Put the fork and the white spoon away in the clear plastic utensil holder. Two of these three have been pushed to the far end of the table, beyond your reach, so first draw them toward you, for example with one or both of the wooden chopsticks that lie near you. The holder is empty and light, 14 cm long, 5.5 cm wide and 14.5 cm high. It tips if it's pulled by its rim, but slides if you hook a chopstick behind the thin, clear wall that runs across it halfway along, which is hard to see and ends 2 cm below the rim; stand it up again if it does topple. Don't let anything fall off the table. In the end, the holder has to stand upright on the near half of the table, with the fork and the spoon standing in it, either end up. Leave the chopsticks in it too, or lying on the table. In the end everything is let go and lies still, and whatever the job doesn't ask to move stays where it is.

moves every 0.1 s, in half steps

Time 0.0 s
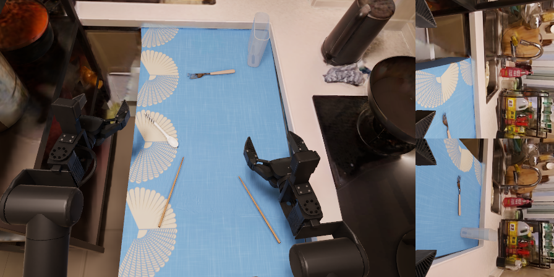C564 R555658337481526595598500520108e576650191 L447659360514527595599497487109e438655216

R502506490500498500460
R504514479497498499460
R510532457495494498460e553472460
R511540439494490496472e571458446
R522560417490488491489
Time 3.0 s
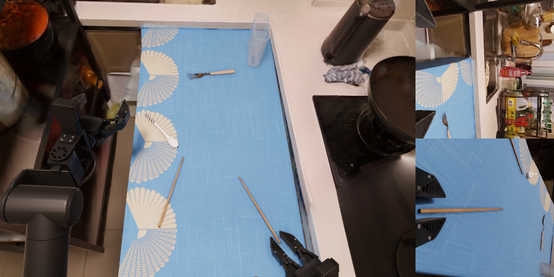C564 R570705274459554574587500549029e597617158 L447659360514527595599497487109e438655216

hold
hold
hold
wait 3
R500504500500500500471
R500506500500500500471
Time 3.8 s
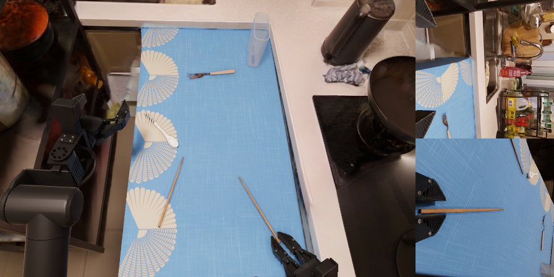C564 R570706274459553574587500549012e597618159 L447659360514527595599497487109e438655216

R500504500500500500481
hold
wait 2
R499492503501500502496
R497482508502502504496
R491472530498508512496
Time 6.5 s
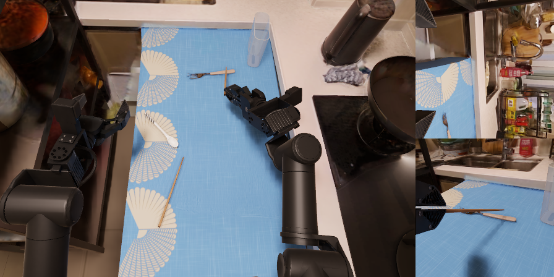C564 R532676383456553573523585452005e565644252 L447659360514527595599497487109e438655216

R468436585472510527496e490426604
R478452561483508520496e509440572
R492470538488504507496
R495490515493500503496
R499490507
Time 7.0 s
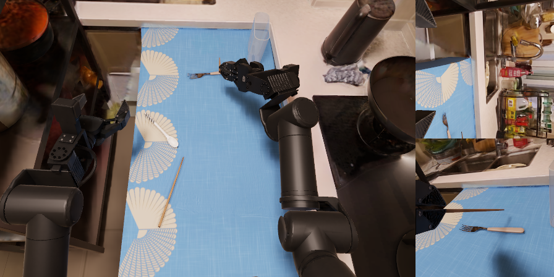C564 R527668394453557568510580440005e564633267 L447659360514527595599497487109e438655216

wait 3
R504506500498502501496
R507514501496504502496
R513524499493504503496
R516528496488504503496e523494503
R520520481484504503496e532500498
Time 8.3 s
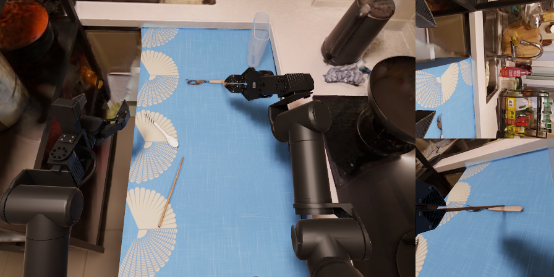C564 R532669380448569551508564423005e571635264 L447659360514527595599497487109e438655216

R510494461490494498496
R500496474495496498496
R501500487
Re517498499
Re515496500
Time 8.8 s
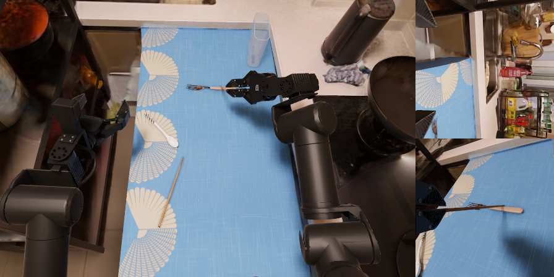C564 R532668375448571548510561421005e575636262 L447659360514527595599497487109e438655216

R504502500
hold
hold
hold
hold
R505500496498502501496
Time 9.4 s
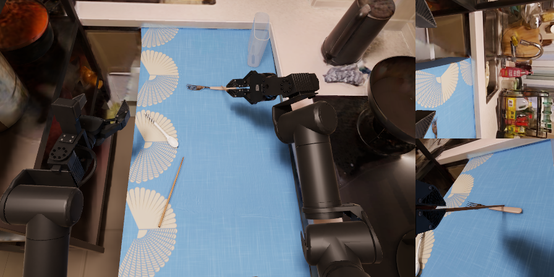C564 R533668375448571548510560421005e576636262 L447659360514527595599497487109e438655216

R509498490496502502496
R515494474493506503496
R519492464490508502496e533512475
R508492453492512501496e536518463
R503496445495514498496
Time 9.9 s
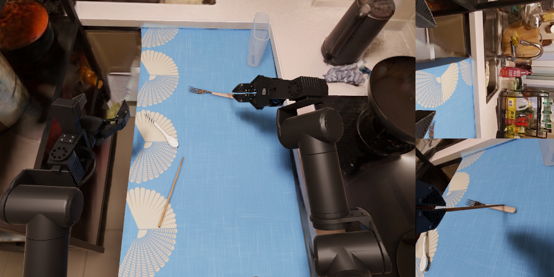C564 R536666368451573547502555417005e580639257 L447659360514527595599497487109e438655216

R474500439496514500496
R463502442496518502496
R449502446498518501496e496524460
R445504447500518500496e502516469
R446504449501514497496
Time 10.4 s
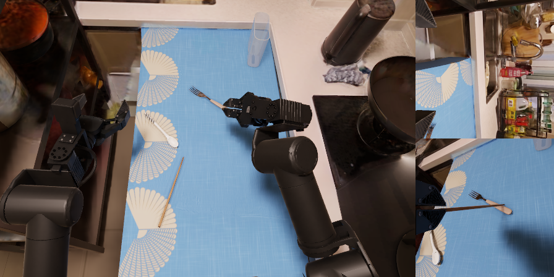C564 R528666355461575554487554417005e578646247 L447659360514527595599497487109e438655216

R440504449500512500496
R440502449499510503496
R440502449499506503496e498506490
R444502450e514500496
R450498449
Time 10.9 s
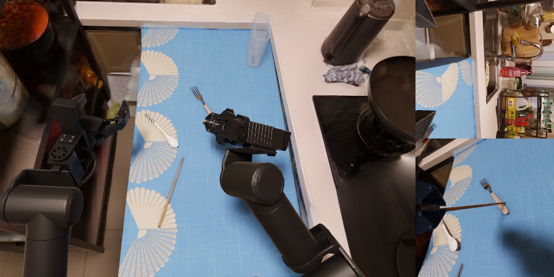C564 R515666343465575557481553418005e574648244 L447659360514527595599497487109e438655216

R460484461503498501496
R468476470505500502496
R487468505508500499496e521482530
R499464533512500497496e529472548
R520460578520502491496
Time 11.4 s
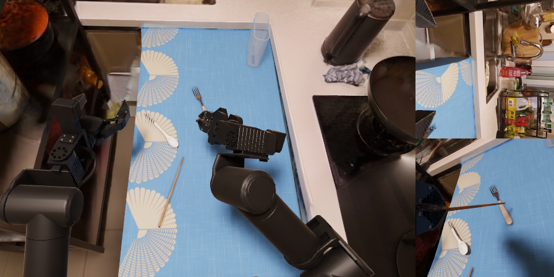C564 R512660345467571562481560422005e575646248 L447659360514527595599497487109e438655216

R519476596518502490496
R528484614518504490496
R529482620520504491496
R533484620519504494496
R531482619519504494496
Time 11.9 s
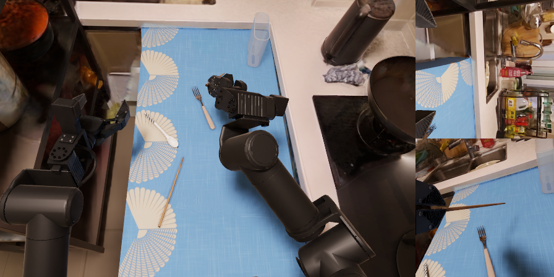C564 R519656374474561575484574434005e574639258 L447659360514527595599497487109e438655216

R535478620522504495496
R534476616523504497496e498462546
R546476613524506501496e502462540
R549472612529504501496
R563470599528506505496
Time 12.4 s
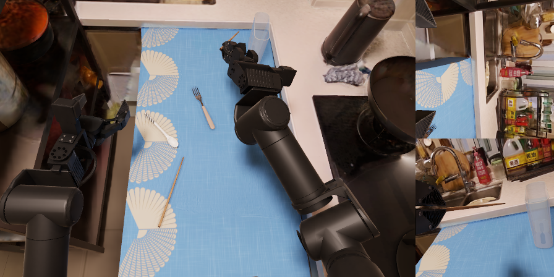C564 R529650403477541588482587454005e573631268 L447659360514527595599497487109e438655216

R572466589527510513496
R583458578516514523496
R588452569504514531496
R578444562495514535496
R570444553488514533496
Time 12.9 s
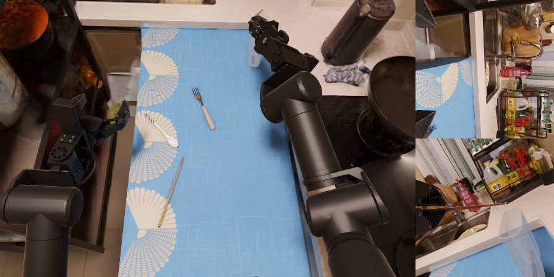C564 R549641421480532593457582463005e573621276 L447659360514527595599497487109e438655216

R543454536489508526496
R528464525493506518496
R510484513497502508496
R500488506
R496496502
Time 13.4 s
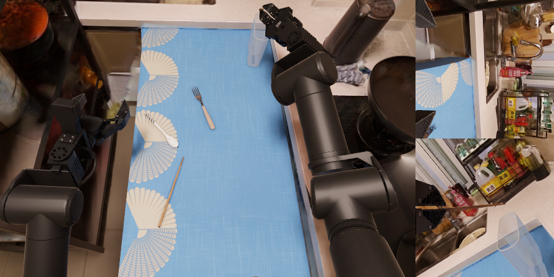C564 R555636425480534592448576460005e572613281 L447659360514527595599497487109e438655216

R496496500
R496496500
hold
hold
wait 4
R504506498499502507496
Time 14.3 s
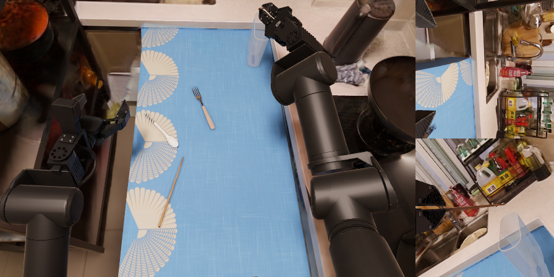C564 R554636425479533592447575461005e572613280 L447659360514527595599497487109e438655216

R506512500497502512496
R510530498494506518496
R511538500497508523496
R509552496495508524496
R510560493491508521496
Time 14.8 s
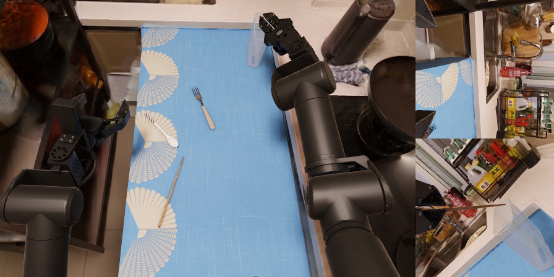C564 R556644424478533592432563461005e571615280 L447659360514527595599497487109e438655216

R507544482491504515496
R505528472490498508496
R513510460490490502496e543534473
R518496449488484498496e554532469
R519492442490484496496
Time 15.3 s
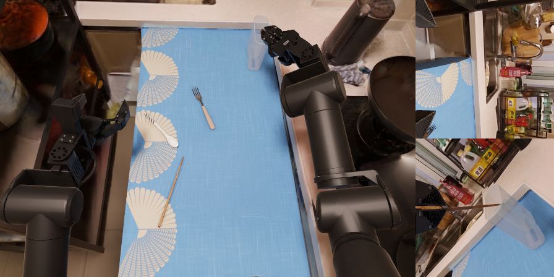C564 R558648415470541586433555450005e578621275 L447659360514527595599497487109e438655216

R515492442490484498496
R516492441491486499496
R516490441491488499496
R512492447493490499496
R511494454493492499496
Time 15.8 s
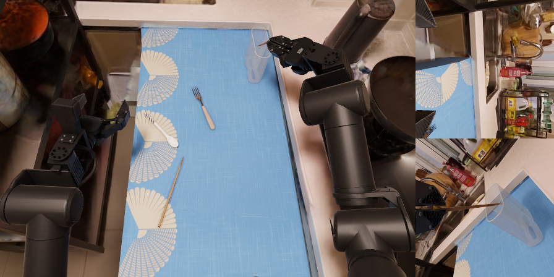C564 R560645400460547578440551439005e587627267 L447659360514527595599497487109e438655216

R508498466496496500496e504516483
R507498480497498499496e493516490
R500502489
R503500497
hold
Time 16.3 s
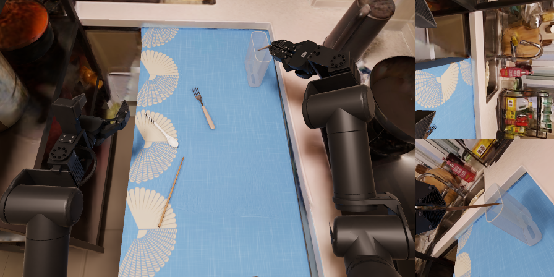C564 R560645397459549577441550437005e588629265 L447659360514527595599497487109e438655216

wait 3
R504502494499498498496
R505502487498496496496
R508504473499490492496
R510504461499486487496
R513506449497482484496
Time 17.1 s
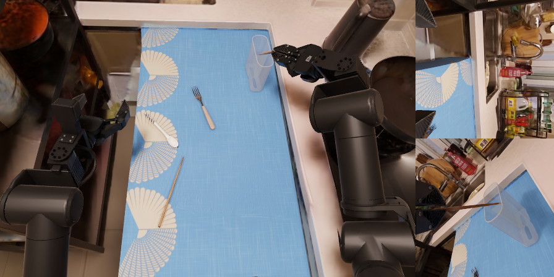C564 R562645390456553573450553432005e592630262 L447659360514527595599497487109e438655216

R512506441499480483496
R511506439499480483496e533510464
R510508437497480482496e530508468
R510506446497482484496
R510504452498484486496
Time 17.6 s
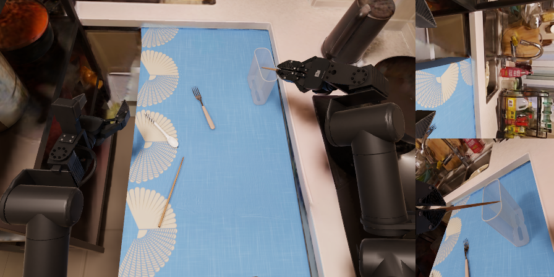C564 R564646375453561564471558424005e600630254 L447659360514527595599497487109e438655216

R505502465498490490496
R501502478500494494496
R500502489
R503502497
hold
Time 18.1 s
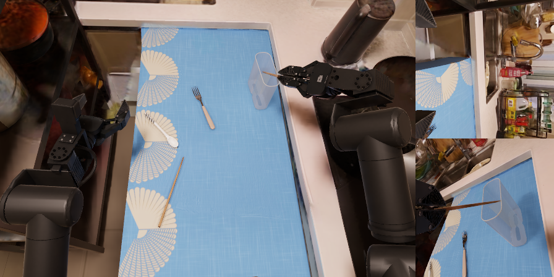C564 R565646372452563562476558422005e603630252 L447659360514527595599497487109e438655216

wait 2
R504502498
R510498492497498499496
R513496484496498500496
R515490474493498499496
R516488465490498498496
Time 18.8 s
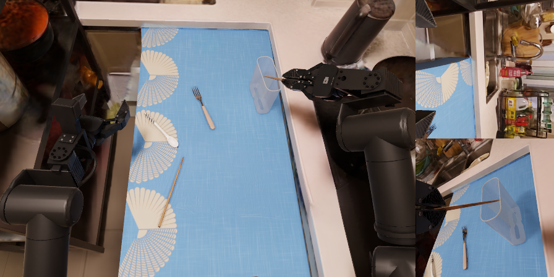C564 R567645367452566558478555419005e605629251 L447659360514527595599497487109e438655216

R516484456488496498496
R513482449487496499496
R513482449487496499496
R511482450487496499496
R512484456488496498496
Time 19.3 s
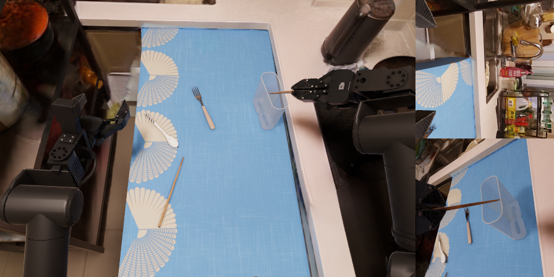C564 R571641354450573547482544412005e610626248 L447659360514527595599497487109e438655216

R508486462491496499496
R504492474494498500496e524480490
R504494483e522480491
R505500491
hold
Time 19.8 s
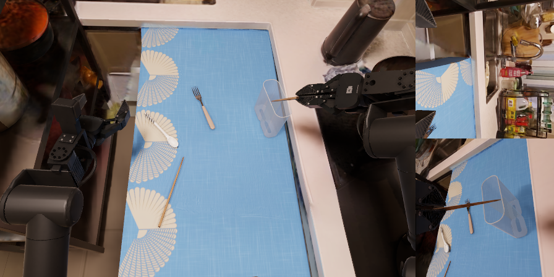C564 R572639349450575543483541410005e614623246 L447659360514527595599497487109e438655216

hold
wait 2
R499498507
R499498513
R505498513
R513498510
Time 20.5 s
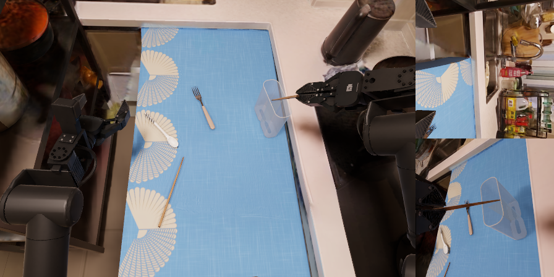C564 R573640351450575543483540410005e614623246 L447659360514527595599497487109e438655216

R509498501499500498496
R504498494
R501498482501500497496
R504502472503498497496
R505504461
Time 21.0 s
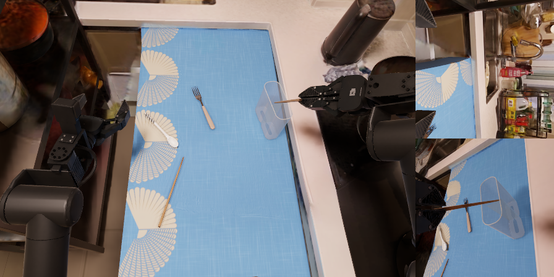C564 R574639347451575543485542410005e616623243 L447659360514527595599497487109e438655216

R504506453500498496496
R503506451500496496496
R502504449500496496496
R503504455
R502504462499496498496
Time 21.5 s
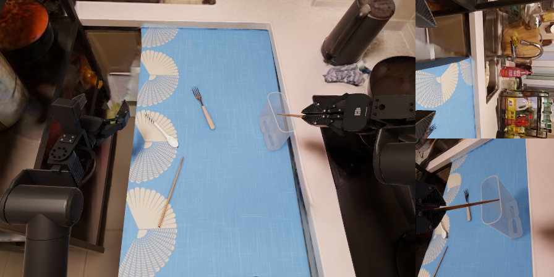C564 R574640335452577543488543410005e619624234 L447659360514527595599497487109e438655216

R503504475e511492480
R502502484e512490486
R503500492
hold
hold
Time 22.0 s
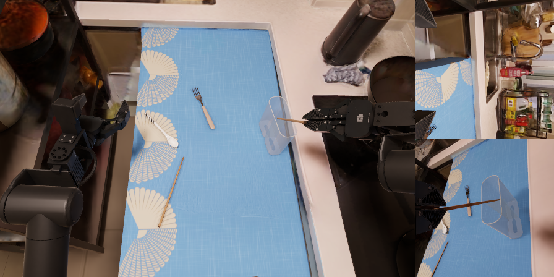C564 R574640332452577542489543410005e621624230 L447659360514527595599497487109e438655216

hold
R500500494
R499500487
R498502475499500498496
R496502465
R497502456500500496496
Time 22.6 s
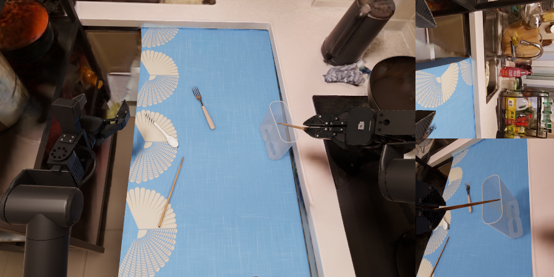C564 R574640327453577542490543410005e621624226 L447659360514527595599497487109e438655216

R496500450
R492488451507496491496
R488474455515492485496
R484464472526488474496e522474465
R482460488534486466496e531460472
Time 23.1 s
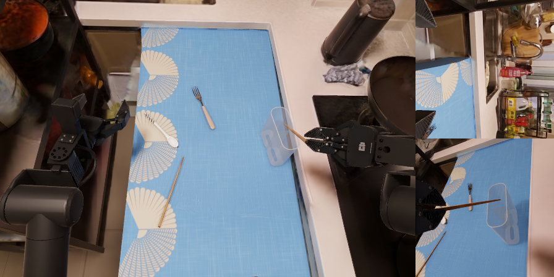C564 R571634318462577551502556417005e624622218 L447659360514527595599497487109e438655216

R484486513536484457496
R483514537537484454496
R473556550534482451496
R470582558531482450496
R465596550527482450496
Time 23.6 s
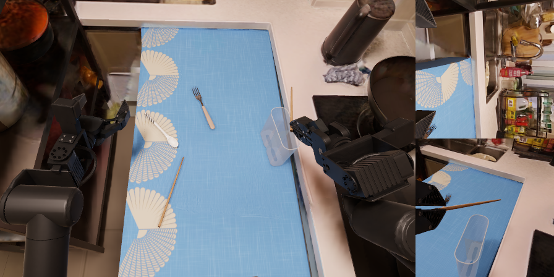C564 R567641331486566574541571444005e629613221 L447659360514527595599497487109e438655216

R461594542528482449496
R453586533531480450496
R450582525529480451496
R450586515522480449496
R451588508519480447496
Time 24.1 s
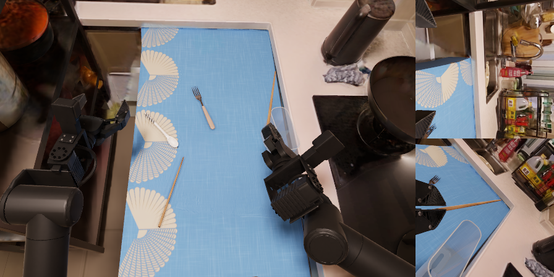C564 R557661339500546589580553472005e620626227 L447659360514527595599497487109e438655216

R455596502510478446496
R457608496501478445496
R463610494498476449496
R465616489493472453496
R478610490491470463496
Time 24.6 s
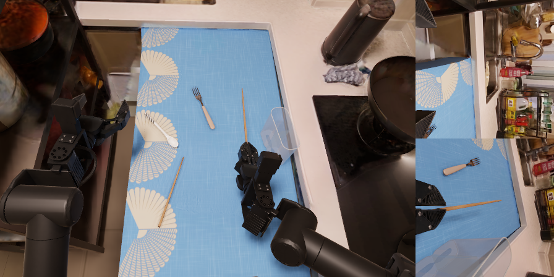C564 R547689337500546589599511495005e611635230 L447659360514527595599497487109e438655216

R485600491489472474496
R494574496493482483496e488512497
R495554498495488489496e484516494
R499534498498496494496
R502520499
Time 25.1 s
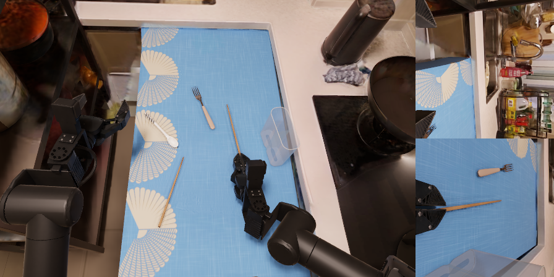C564 R546704336494550586600500507005e608637230 L447659360514527595599497487109e438655216

R498508501
hold
hold
hold
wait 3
R500500500500500500540
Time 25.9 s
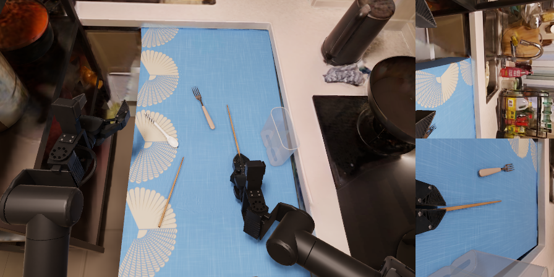C564 R546705336494550586600500507008e608637230 L447659360514527595599497487109e438655216

R500502500500500500540
R500502500500500500536
R500502500500500500517
R501488502500498500507
R499474503
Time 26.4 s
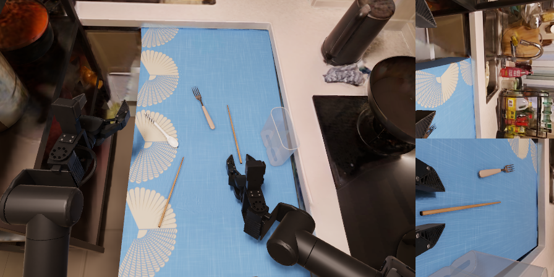C564 R546704336494551586600500507047e608637231 L447659360514527595599497487109e438655216

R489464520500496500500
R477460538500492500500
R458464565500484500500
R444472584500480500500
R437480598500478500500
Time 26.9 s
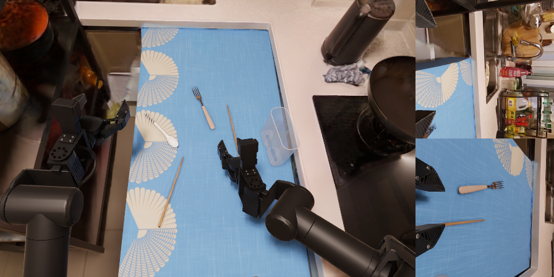C564 R535698349482552584598500521048e605635240 L447659360514527595599497487109e438655216

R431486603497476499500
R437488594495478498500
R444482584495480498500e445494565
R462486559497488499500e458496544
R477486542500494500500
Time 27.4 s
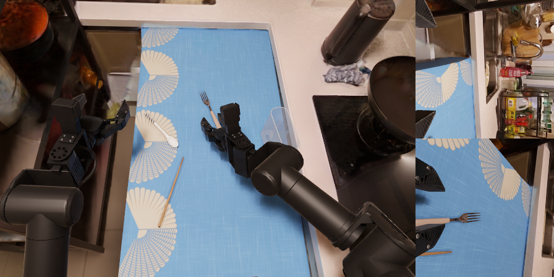C564 R521696367469555577593500537048e594635255 L447659360514527595599497487109e438655216

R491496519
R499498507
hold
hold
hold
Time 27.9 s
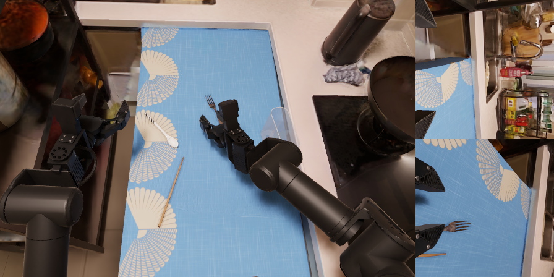C564 R520695369468556577592500538048e593634256 L447659360514527595599497487109e438655216

R507502497497500499477
R514504492495500498477
R529506488490500496483
R539508484487500495494
R545512483486502493500
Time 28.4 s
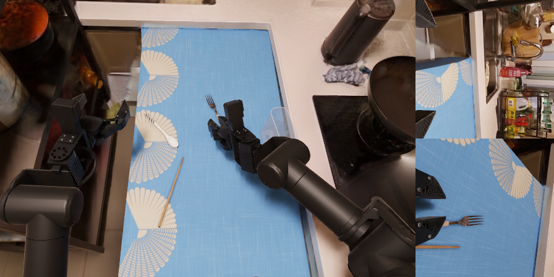C564 R526698365470563571592500539026e596632256 L447659360514527595599497487109e438655216

R546520481484502494500
R535522485490500496500
R526522494494500496500
R513524495
R506520498
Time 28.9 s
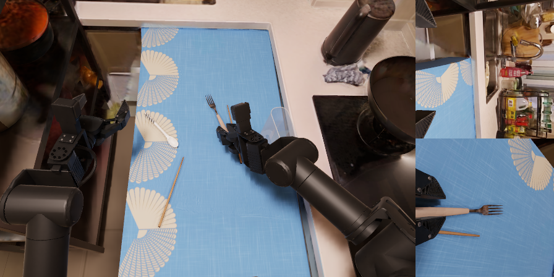C564 R533704362473569567592499538026e598631256 L447659360514527595599497487109e438655216

R498514501
R499512498
R499506498
hold
hold
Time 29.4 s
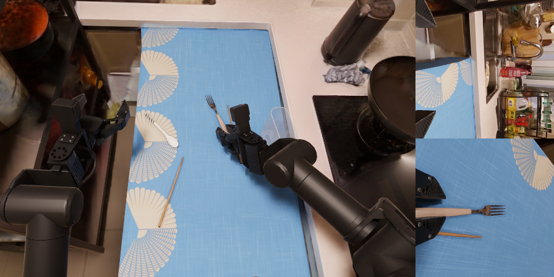C564 R533706362473569566592500539026e597631256 L447659360514527595599497487109e438655216

hold
hold
R503504501500500500474
R505506502500500500474
R505504502500500500484
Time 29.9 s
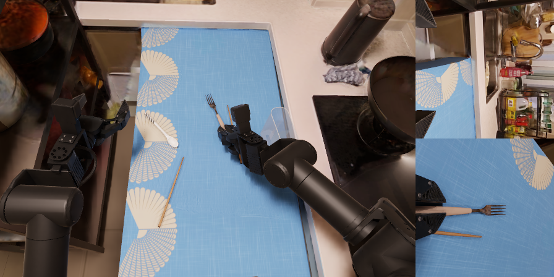C564 R533706363472569567592500539015e597631256 L447659360514527595599497487109e438655216

R504504498498500501486
R504504498498500501486
R504504498500500500486
R504504498
R503504497
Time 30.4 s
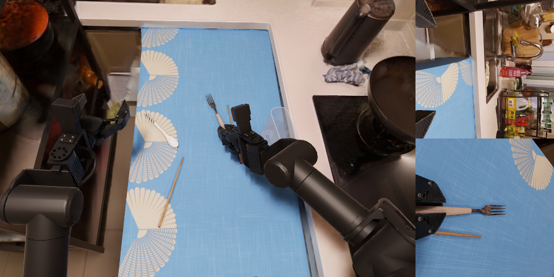C564 R533706363472569567592500539015e598631256 L447659360514527595599497487109e438655216

R503504497
R503504497
R503504497
R504504498
R502504499
R501504497
R501504497
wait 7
R503490501498502501490
R503478503499504503490
R510446519502512510490
R511416537509520520490
R518390558513532531490
